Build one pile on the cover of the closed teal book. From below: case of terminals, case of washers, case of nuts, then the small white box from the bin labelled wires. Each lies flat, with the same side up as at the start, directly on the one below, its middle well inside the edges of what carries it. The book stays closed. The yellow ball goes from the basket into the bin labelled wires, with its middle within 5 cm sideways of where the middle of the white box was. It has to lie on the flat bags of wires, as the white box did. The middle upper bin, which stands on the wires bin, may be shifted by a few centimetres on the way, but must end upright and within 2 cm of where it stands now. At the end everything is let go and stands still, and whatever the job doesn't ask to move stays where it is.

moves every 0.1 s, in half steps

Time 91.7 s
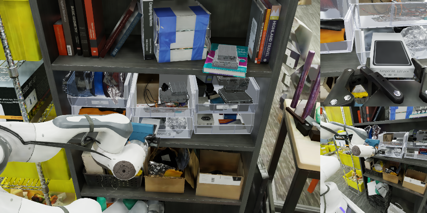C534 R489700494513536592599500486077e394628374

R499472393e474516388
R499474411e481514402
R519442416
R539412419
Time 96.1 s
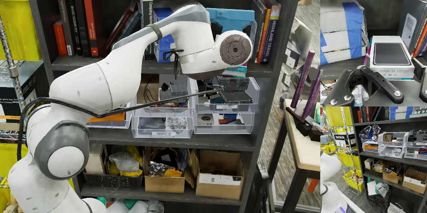C534 R560595489515536592599499484077e449602375

R521492499502506501490
R513496500
R507498499
hold
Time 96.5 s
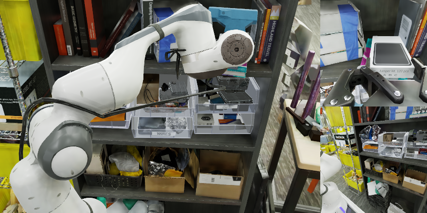C534 R563594488517536592598500482077e450602375

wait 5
R500508509506498501490
R502516519511498501490
R504522529516496503490
R504528533519494502490
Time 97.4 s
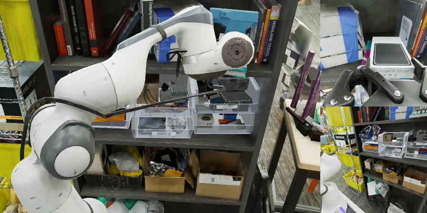C534 R563595491516533593598502482077e451602375

R502526528516494499490
R501524525514496498490
R498518521514496498490
R497518521512496497490
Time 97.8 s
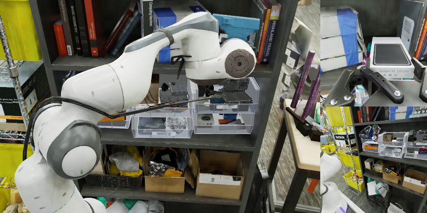C534 R564598494514527595599505484077e453602375

R496516518512496497490
R496520513508498497490
R496522509508498497490
R495518506506498496490
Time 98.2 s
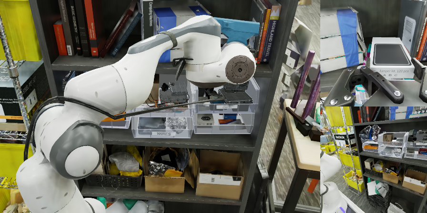C534 R564600495513525596599505485077e454602375

R494514504504498495490
R494510504
R494506504
R494506504504500497514
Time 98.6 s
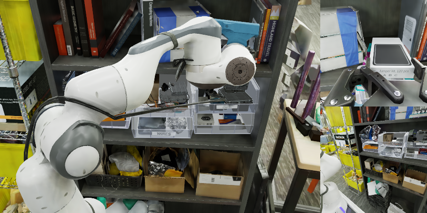C534 R564600495513525596599505485077e454602375

R494506504504500497511
R495506502504500497511
R496506498503500499506
R497506496
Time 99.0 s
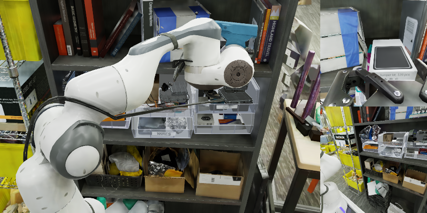C534 R564601496513523596599504486088e454602375

R498504495
R497500496
hold
hold
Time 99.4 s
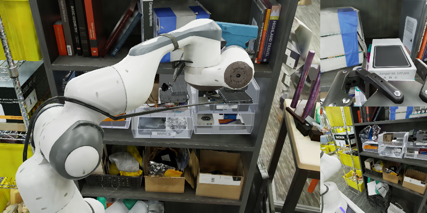C534 R564601496513523596599504485088e454602375

hold
hold
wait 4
R498500486
R496498471
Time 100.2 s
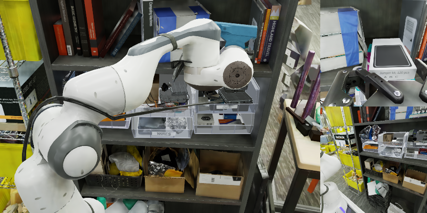C534 R564601495514523596599504485088e453602375

R490498457
R483496447
R471500432
R461504419
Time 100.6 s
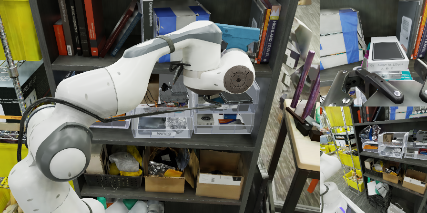C534 R563600488514522596599505484088e448602373

R464508432
R447524443
R432540458497496496500
R418552463497494496500
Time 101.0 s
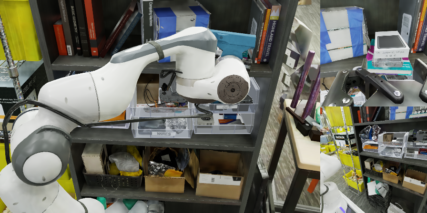C534 R557603479514523596599506484088e439603372

R430544470497494496500
R433554478496494498500
R435566486496492500500
R435580493496490500500
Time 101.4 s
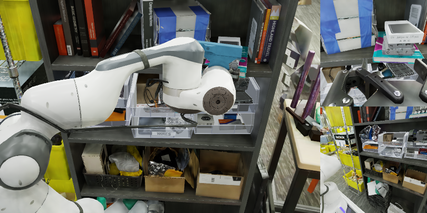C534 R548610476513524596599505485088e430605370

R446568496496492500500
R447568499496490500500e462514501
R445570502496490500500
R444580506494490499500
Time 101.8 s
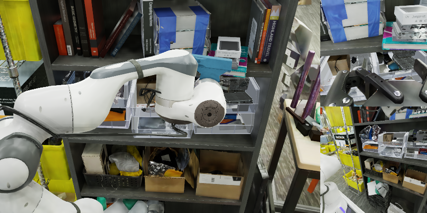C534 R542621476510526596599507488088e424607370

R453568506495492497500
R452570508495490497500
R449572509495490497500
R444580511494488499500
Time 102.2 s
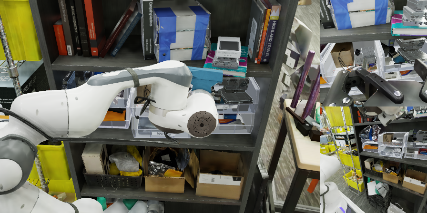C534 R536631477507529595599507491088e421608369

R451566510496490500500
R449568509496490500500
R448570510496490500500
R444580511496488500500
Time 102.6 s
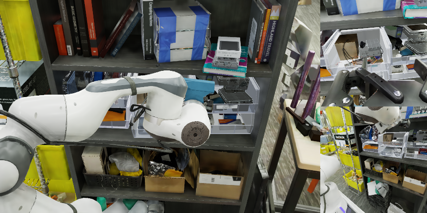C534 R530642477504531595599508494088e418609368

R451564510496490498500
R451566510496490498500e479510506
R448568510495490497500
R444578511494488499500
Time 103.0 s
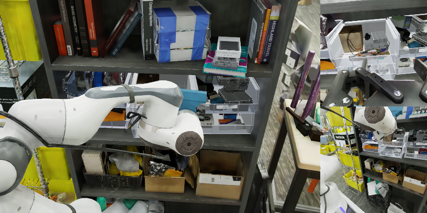C534 R524653478501534594600509496088e416610368

R451564510496490500500
R451564510496490500500
R448568510496490498500
R443578512496488498500
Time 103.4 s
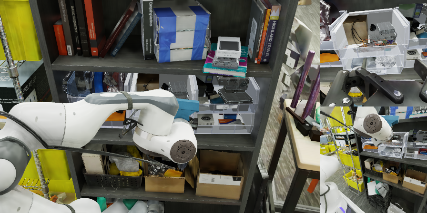C534 R517663479497536593600510499088e415611368

R450564511496490498500
R451566510495490497500
R450568511494490499500
R447576512494490499500
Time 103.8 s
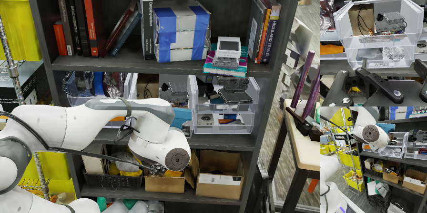C534 R512672479494538592599511502088e414611367

R456564512496492498500
R456568512496492498500
R455572514494490499500
R450584516494490499500
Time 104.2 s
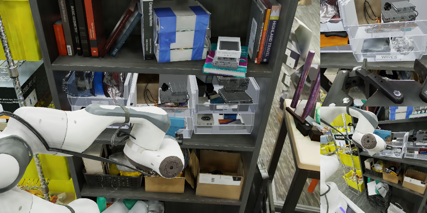C534 R504684479490540591599512506088e414611367

R461568517494492499500
R458572518494492499500
R457574519494490499500
R451584518494490499500
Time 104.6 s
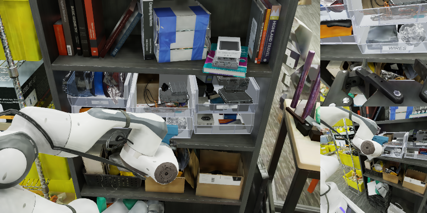C534 R498694480487542590599512508088e416611368

R458570518496490500500
R458572518496490500500
R455576518496490500500
R450584520495490502500
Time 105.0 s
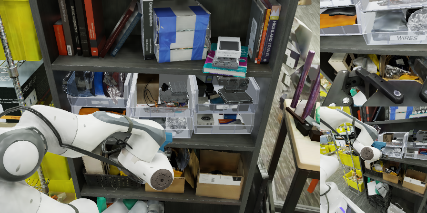C534 R492704481484544588599513511088e420609370

R455570518496490500500
R455572520496490500500
R455574520496490500500
R449584522495490502500
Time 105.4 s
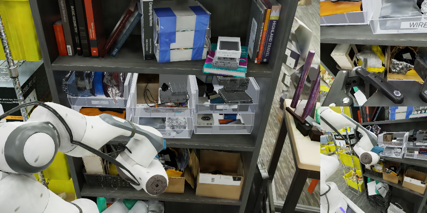C534 R486715481482547586598514513088e426607373

R457570519496490503500
R458570522496490503500
R459572525496490503500
R455580529496490503500
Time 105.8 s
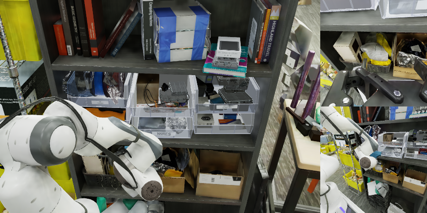C534 R479727481478550584598515516088e435605377

R462562533499492502500
R463562540500492504500
R460564545502492505500
R455572552502492505500
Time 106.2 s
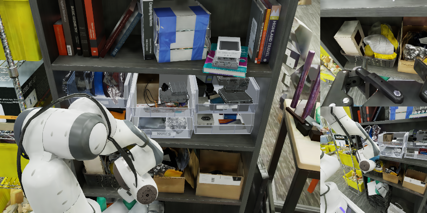C534 R474736481477553582597515518088e449604381

R460556550504492506500
R461558557503492508500
R461562561503494508500
R457572566502494505500
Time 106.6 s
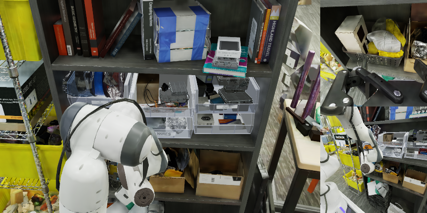C534 R468746485474553581596517520088e476608386

R460562559502494505500
R458566564500494504500
R461568570499494502500
R460572578
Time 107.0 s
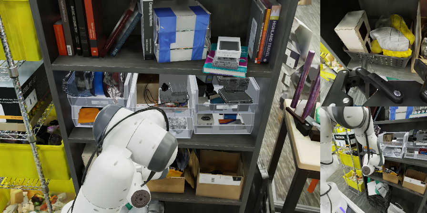C534 R463755491471553580596519522088e491618394

R466560570e570582567
R468560576e558586568
R471560582
R472566589500496500500
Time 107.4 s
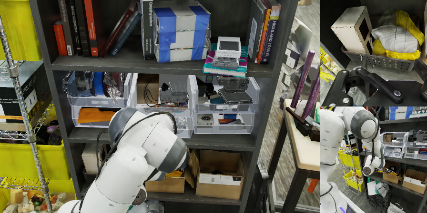C534 R458762499471553580596519523088e497627403

R476556577
R474558581
R474558585
R473560592
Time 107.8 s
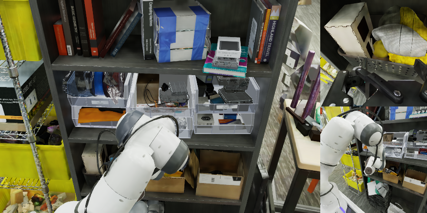C534 R454769508469553579595520524088e499636411

R476554582
R477550575
R481546566e488558552
R486540560e486550547
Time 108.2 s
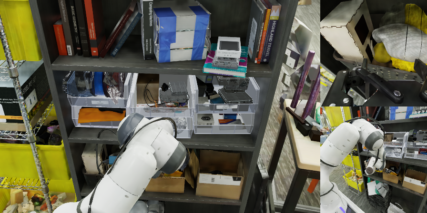C534 R451775517469552579595520524088e498644418

R487536554
R488530548
R491526542
R492522539
